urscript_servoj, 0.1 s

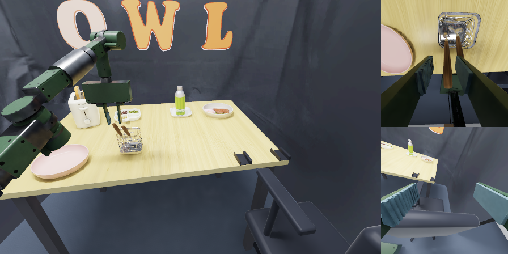R joints 150 19 -67 -139 111 83 34, 341 -467 304, 94 1 -34, 13 -94 32, 86. L joints -18 95 -11 -6 -83 111 -21, 758 320 178, -3 0 -100, 16 -99 0, 36. Torso joints 472. Base. Camera 130 1 492, 88 3 -48, 3 -100 0
servoj([2.6117, 0.3284, -1.1692, -2.4320, 1.9422, 1.4480, 0.5853]) # right
rq_move(0) # right
servoj([-0.3150, 1.6516, -0.1926, -0.1114, -1.4479, 1.9317, -0.3601]) # left
rq_move(149) # left
set_torso([0.472])
set_base([0.000, 0.000, 0.0000])

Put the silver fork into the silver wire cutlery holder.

servoj([2.6102, 0.3231, -1.1653, -2.4319, 1.9421, 1.4527, 0.5853]) # right
servoj([-0.3182, 1.6606, -0.2019, -0.1214, -1.4373, 1.9319, -0.3645]) # left
rq_move(143) # left
set_torso([0.471])
set_base([0.000, 0.000, 0.0003])
